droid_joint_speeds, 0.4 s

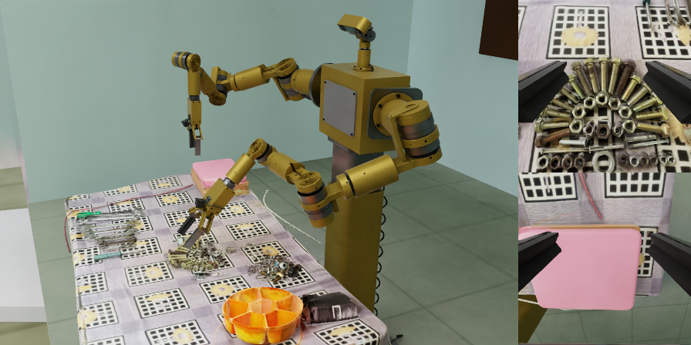R joints -34 36 74 -95 65 134 34, 440 -472 155, 3 -1 -100, -3 -100 0, 91. L joints 21 87 -6 -73 -26 86 -87, 626 122 66, 67 -1 -75, 0 -100 1, 81. Camera 932 1680 867, -32 -88 -34, -94 34 0

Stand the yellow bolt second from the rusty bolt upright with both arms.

[0.00, 0.00, 0.00, 0.00, 0.00, 0.00, 0.00, 0.00, 0.05, 0.01, 0.07, 0.12, 0.10, -0.15, -0.05, 1.00]
